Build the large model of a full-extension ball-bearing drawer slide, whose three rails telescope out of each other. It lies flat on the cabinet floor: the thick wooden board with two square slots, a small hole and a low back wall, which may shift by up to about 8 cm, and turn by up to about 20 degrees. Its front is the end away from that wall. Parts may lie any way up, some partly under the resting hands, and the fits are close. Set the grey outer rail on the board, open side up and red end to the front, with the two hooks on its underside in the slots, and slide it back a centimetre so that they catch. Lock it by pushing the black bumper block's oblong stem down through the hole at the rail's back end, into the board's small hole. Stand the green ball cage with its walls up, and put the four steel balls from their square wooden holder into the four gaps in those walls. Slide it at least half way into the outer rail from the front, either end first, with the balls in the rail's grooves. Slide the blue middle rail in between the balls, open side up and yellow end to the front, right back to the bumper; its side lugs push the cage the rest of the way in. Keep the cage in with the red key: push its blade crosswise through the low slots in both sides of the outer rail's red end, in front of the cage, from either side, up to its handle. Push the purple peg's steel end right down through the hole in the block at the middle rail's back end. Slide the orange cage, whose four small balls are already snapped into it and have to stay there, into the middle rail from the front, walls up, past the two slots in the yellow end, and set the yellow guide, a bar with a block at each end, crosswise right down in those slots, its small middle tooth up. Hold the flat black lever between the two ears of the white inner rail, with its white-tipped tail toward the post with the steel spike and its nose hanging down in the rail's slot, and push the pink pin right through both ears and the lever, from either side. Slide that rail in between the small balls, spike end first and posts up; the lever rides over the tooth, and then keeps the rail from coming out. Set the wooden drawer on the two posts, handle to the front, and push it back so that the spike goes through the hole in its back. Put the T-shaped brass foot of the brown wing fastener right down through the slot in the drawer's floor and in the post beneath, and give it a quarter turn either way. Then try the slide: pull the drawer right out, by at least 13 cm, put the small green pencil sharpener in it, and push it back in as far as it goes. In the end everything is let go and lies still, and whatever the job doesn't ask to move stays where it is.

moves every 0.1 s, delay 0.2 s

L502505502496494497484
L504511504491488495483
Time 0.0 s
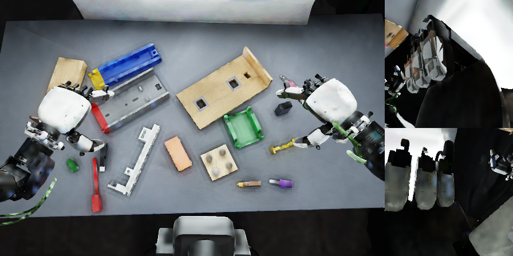C573 R558687313420559492532531410100 L443684312576564505525463590097

L506514504489485493473
L510516501488486492480
L510516501488486492474
L509515502488486492482
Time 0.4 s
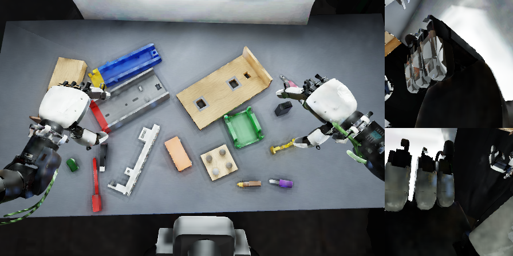C573 R558687313420559492532531410100 L443687315579560512507472596074

L509514503488486492476
L509515503488486492483
L510515503488486492479
L510515502489486492486
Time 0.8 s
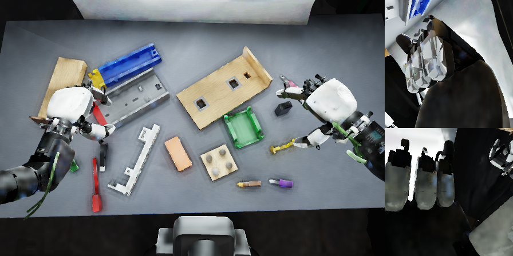C573 R558687313420559492532531410100 L445692317581555520484488598044

L509509501493491494492
L506509500496496497495
L503509501497497498500
L502510501497497499500
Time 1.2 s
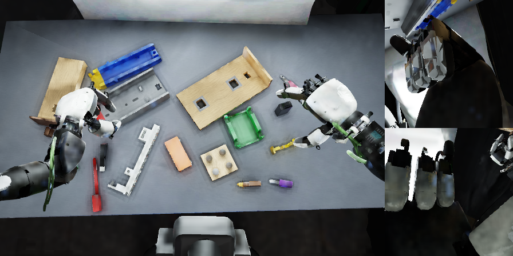C573 R558687313420559492532531410100 L448697318582550527468502595026

L502509501497497499500
L502509501497497499500
L502509501498497499500
L501507501499498499500
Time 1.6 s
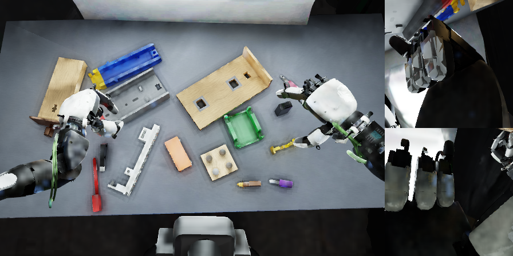C573 R558687313420559492532531410100 L449700318582549528464506593024

L501504500
L499502500
L499501500
L499501501
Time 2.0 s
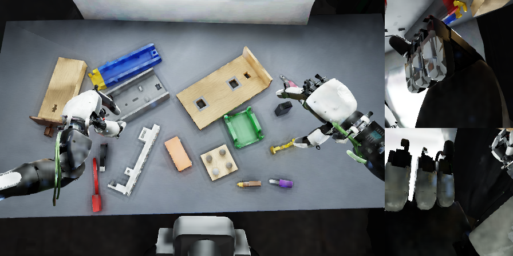C573 R558687313420559492532531410100 L450701318583548529462509592024

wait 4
L497508500
L496513500499499501500
L497512499
L501510499
L501510500
L501510500
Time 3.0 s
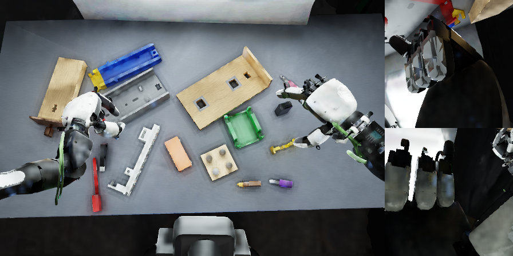C573 R558687313420559492532531410100 L448705318582549530461509592024

L502507500
L501506499
L501507499
L500508500
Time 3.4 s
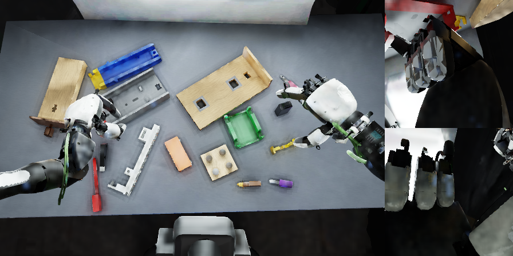C573 R558687313420559492532531410100 L448708318582549530461509592024

L501508500
L501505500500500500478
L501502499501500500478
L501500500501500500489
